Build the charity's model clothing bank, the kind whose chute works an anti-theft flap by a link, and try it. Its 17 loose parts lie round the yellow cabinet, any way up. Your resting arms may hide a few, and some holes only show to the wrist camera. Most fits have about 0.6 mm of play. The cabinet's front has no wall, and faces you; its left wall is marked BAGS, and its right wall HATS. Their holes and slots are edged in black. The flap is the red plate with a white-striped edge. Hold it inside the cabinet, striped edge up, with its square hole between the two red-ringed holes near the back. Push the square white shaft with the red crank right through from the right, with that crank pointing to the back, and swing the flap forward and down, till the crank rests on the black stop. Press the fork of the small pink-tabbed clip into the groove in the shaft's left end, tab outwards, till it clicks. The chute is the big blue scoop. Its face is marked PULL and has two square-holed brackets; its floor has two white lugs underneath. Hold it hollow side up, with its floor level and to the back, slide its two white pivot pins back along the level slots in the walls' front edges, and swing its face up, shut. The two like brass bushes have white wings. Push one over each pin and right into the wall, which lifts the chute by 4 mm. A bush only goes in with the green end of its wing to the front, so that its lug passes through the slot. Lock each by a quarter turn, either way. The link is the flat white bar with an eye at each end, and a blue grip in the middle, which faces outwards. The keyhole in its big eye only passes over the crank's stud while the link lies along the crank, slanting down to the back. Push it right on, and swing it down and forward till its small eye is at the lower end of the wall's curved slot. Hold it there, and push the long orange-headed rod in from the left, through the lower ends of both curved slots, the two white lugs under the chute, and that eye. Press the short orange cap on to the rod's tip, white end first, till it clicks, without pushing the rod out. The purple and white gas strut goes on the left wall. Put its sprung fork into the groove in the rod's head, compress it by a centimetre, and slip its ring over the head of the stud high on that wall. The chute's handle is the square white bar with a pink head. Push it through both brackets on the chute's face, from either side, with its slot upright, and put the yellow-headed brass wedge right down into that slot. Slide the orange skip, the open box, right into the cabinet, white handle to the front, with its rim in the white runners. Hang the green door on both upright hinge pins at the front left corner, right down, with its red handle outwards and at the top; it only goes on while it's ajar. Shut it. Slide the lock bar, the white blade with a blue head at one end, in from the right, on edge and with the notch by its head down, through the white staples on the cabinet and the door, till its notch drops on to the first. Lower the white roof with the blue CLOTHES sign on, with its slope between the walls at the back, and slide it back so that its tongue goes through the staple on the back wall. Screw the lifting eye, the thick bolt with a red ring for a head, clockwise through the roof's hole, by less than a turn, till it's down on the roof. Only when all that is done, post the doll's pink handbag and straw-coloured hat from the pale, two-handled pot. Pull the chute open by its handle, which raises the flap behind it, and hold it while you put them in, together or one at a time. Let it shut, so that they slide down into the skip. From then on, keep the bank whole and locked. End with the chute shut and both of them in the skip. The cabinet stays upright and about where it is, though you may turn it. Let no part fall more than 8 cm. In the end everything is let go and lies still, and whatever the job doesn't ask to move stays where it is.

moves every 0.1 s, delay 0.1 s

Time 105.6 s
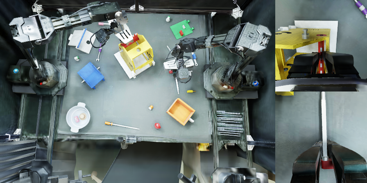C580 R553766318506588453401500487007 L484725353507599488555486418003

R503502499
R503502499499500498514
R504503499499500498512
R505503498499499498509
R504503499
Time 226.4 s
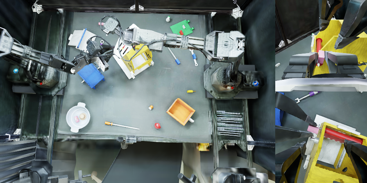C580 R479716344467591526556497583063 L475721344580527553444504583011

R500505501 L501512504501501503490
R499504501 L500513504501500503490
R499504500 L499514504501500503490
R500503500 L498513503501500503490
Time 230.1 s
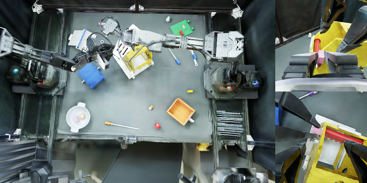C580 R479717344467591526555496583063 L476721345583526550446516582011

L493511509495499499490
L493512507497499501490
L494512506500499503490
L494512506501499504490
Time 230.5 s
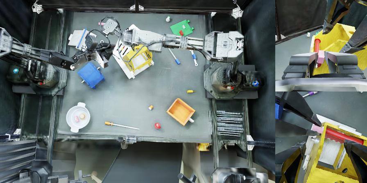C580 R479717344467591526555496583063 L476721346584526548446523581011

L494513505501499504490
L495512505501499503490
L495512504501499503490
L494513505501499504490
L494512505501499503490
L495512504501499503490
L495512505502499504490
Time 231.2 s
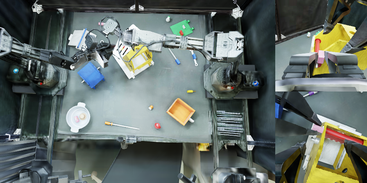C580 R479717344467591526555496583063 L476721346584526548446523581011

L494512505501499504490
L494512505501499504490
L495512504501499503490
L495513504502500504490
L495512504502499504490
L495512504501499504490
L495512504501499503490
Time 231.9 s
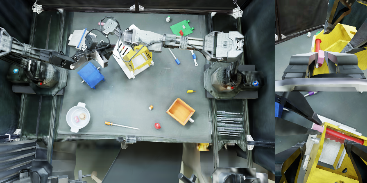C580 R479717344467591526555496583063 L476721347584526548446523581011

L496511503502500503490
L496511504502500503490
L495512503501500504490
L495513504501499504490
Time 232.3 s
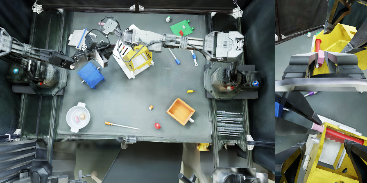C580 R479717344467591526555496583063 L476721347584526548446523581011

L495512504501499503490
L495512503501499503490
L496512503501499503490
L496512504501499504490
L495514504501500504490
L495515505501500505490
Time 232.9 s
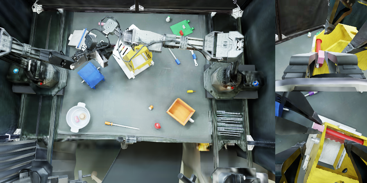C580 R479717344467591526555496583063 L476721347584526548446523581011

L495514504501500505490
L495514504501499505490
L495513504501499504490
L495512503501500504490
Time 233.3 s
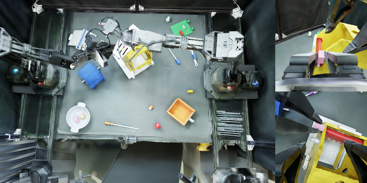C580 R479717344467591526555496583063 L475722347583527548446523581011

L496511503501500503490
L496512503501500504490
L495512503501499503490
L495512503501499503490
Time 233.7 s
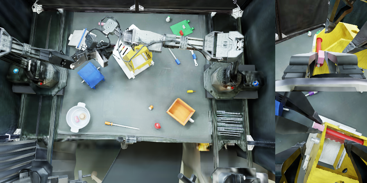C580 R479717344467591526555496583063 L475722347583527548446523581011

L495511503501499503490
L495512503501500504490
L496512503501499504490
L496511503501499503490
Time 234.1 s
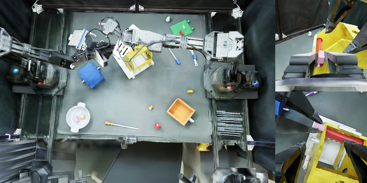C580 R479717344467591526555496583063 L475722347583527548446523581011

L496512503501500503490
L496512502501500503490
L496512503501500504490
L496512502501500504490
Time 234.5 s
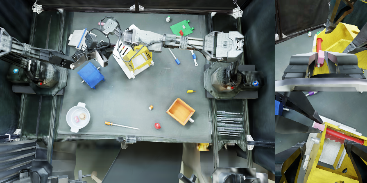C580 R479717344467591526555496583063 L475722347583527548446523581011

L496512502501500504490
L495512503501499503490
L496511503502499503490
L495512503502500504490
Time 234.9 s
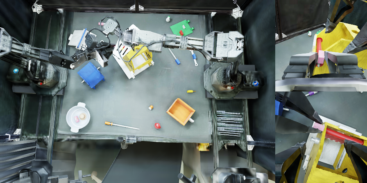C580 R479717344467591526555496583063 L475722347583527548446523581011

L496511502501500503490
L496512502501500504490
L495512503501500504490
L495512503501499504490
L496511503501499503490
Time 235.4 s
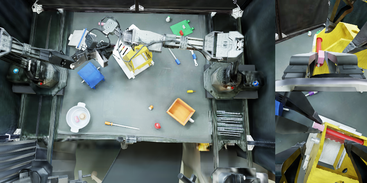C580 R479717344467591526555496583063 L475722347583528548446523581011

L495512503502500503490
L496512502502500503490
L496512502501500504490
L496512502501499504490
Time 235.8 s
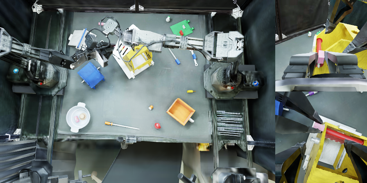C580 R479717344467591526555496583063 L475722347583527548446523581011

L495512502501500504490
L496511502501500503490
L497511501501500503490
L496512502501500503490
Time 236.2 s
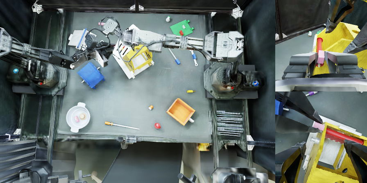C580 R479717344467591526555496583063 L475722347583527548446523581011

L496512502501500503490
L496512502501500504490
L495513503501499504490
L495513503501499504490
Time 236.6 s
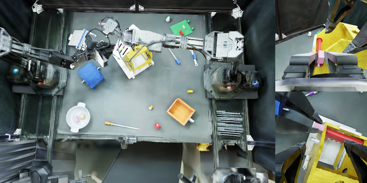C580 R479717344467591526555496583063 L475722347583527548446523581011

L496512503501500503490
L497511502502500503490
L496512503502500504490
L496512502501500504490
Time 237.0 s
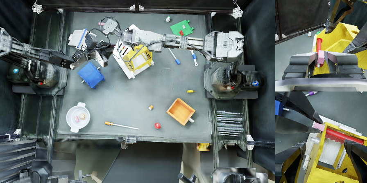C580 R479717344467591526555496583063 L475722347583527548446523581011

L496512502501499504490
L495512503501499504490
L496512503501500503490
L496511502502500503490
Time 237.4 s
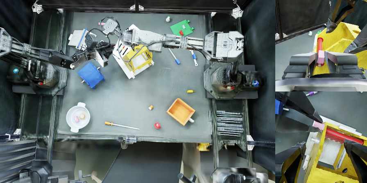C580 R479717344467591526555496583063 L475722347583528549445523581011

L496511503502500503490
L496513502501500504490
L496512503501499504490
L496514502501500504490
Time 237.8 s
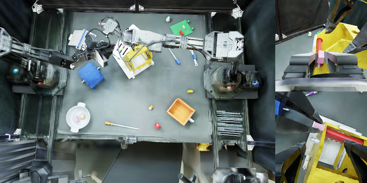C580 R479717344467591526555496583063 L475722347583527548446523581011

L496515502501500503490
L496517502501500503490
L496518502501500504490
L495519502501500505490
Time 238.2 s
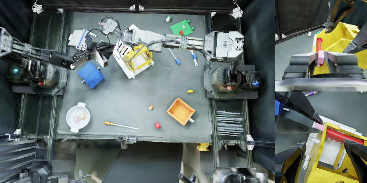C580 R479717344467591526555496583063 L476722347584527548446523581011

L495519502501500504490
L494520503501499504490
L495519503501499504490
L494520502501500505490
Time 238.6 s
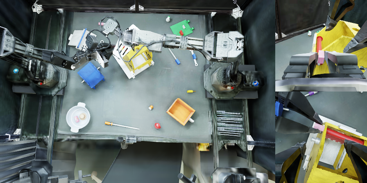C580 R479717344467591526555496583063 L476724347583527548446523581011

L495520502501500504490
L494519502501500504490
L495519501501500504490
L494521501501500505490
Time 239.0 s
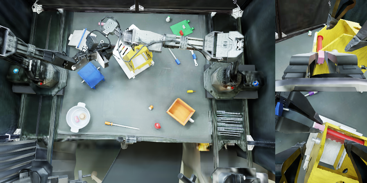C580 R479717344467591526555496583063 L476725347583526549446523581011

L495521501501500505490
L495518501501500504490
L494516501501500504490
L494516501500500505490
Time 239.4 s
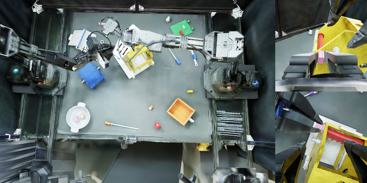C580 R479717344467591526555496583063 L476727348583526549445522581011

L493516501500500505490
L494515501500500505490
L494515501500500504490
L494515501501500504490
L494516500501500505490
L493516501501500505490
L493516501500500505490
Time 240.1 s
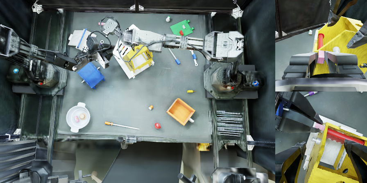C580 R479717344467591526555496583063 L476727348583526549445523581011

L494515501500500504490
L494515501500500505490
L494515501501501505490
L494515501500500505490
L494515501501500504490
L494515501500500504490
L494515501501500504490
L494515500500500505490
L493515501501500505490
L494515501500500504490
L494516501500500505490
L494515501501500505490
L494515501501500505490
L494514501500500504490
L494515500500500504490
L494516501500500505490
L494518500501500505490
L494518500500500504490
L494519500500500504490
L493519500501501505490
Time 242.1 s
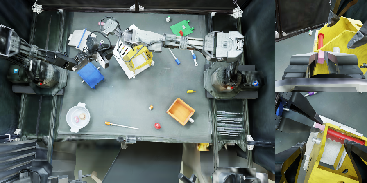C580 R479717344467591526555496583063 L476727348583526549445523580011

L493520500501501505490
L493520500500501505490
L494519499500501506490
L500500500500500500490
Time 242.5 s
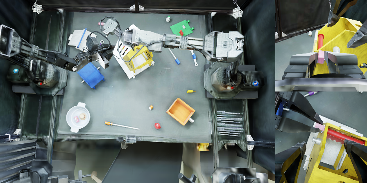C580 R479717344467591526555496583063 L476727348584524549446523581011

L500500500
L500503500
L499504500
L500504500
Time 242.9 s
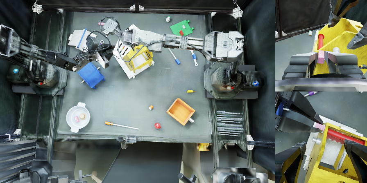C580 R479717344467591526555496583063 L476726348583525549445525580011

L500503500502501501514
L500504500502501502510
L500503499502501501507
L499507500
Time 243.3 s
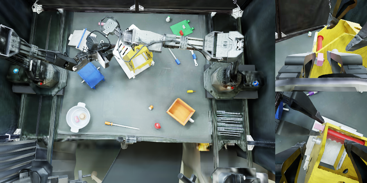C580 R479717344467591526555496583063 L476725348584524549446525580021

L498508500
L498508500
L498509500501501503500
L498508500501501503500
